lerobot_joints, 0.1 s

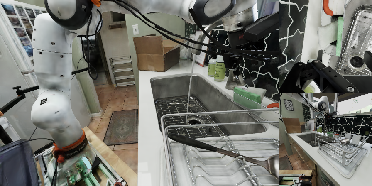R joints -20 19 -25 -89 14 127 -107, 568 -485 445, 29 -22 -93, -78 50 -37, 76. Camera -52 -550 626, 60 67 -43, 70 -70 -12
{"j1.pos": -20.3, "j2.pos": 18.6, "j3.pos": -24.6, "j4.pos": -88.8, "j5.pos": 14.2, "j6.pos": 127.2, "j7.pos": -106.5, "grip.pos": 86}

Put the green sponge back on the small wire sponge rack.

{"j1.pos": -18.7, "j2.pos": 14.6, "j3.pos": -25.3, "j4.pos": -92.5, "j5.pos": 11.1, "j6.pos": 126.0, "j7.pos": -103.5, "grip.pos": 100}
